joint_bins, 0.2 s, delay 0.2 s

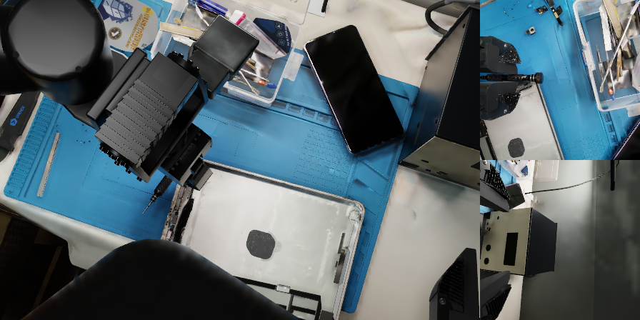R joints 72 -8 -7 -149 -7 -2 4, 268 -226 211, 95 14 -27, 15 -99 2, 82. L joints -51 51 -78 -118 138 40 80, 264 132 58, 0 0 -100, -30 -95 0, 11. Camera 154 16 838, 17 6 -98, 31 -95 0

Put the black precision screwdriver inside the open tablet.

128 128 128 128 128 128 128 255 122 118 124 133 128 144 128 15
